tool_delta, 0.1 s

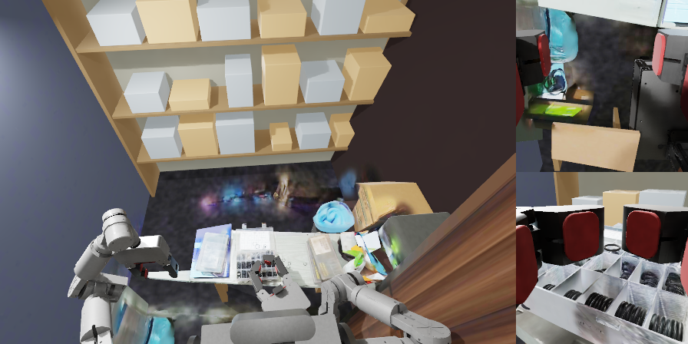R -20 1193 480, -50 4 86, 87 0 50, 2. L -434 1122 394, 0 100 -1, 100 0 3, 106. Camera 1266, -1 76 65, 100 2 0

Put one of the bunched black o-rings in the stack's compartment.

R498498501500500500499 L500500500500500500500
